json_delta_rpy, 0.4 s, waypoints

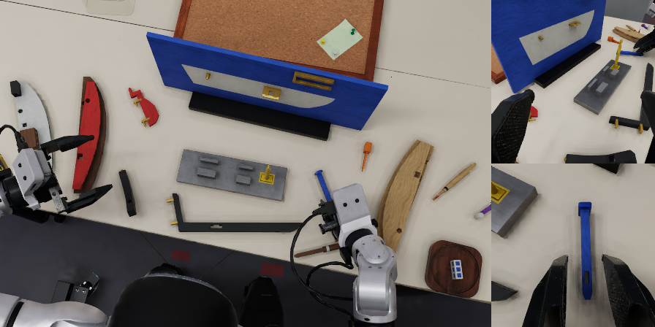R 288 -169 28, 64 40 -65, 52 -86 -2, 27. L 246 216 160, 59 -78 -20, -80 -60 0, 81. Camera 82 -54 940, 26 5 -96, 20 -98 0

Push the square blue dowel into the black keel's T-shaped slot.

{"right": {"position": {"x": 17.2, "y": 8.5, "z": -16.0}, "rotation": {"roll": -0.6, "pitch": -0.7, "yaw": -0.1}, "grip": 0.35}, "left": {"position": {"x": 0.0, "y": 0.2, "z": 0.1}, "rotation": {"roll": 0.1, "pitch": 0.0, "yaw": 0.0}, "grip": 1.00}}
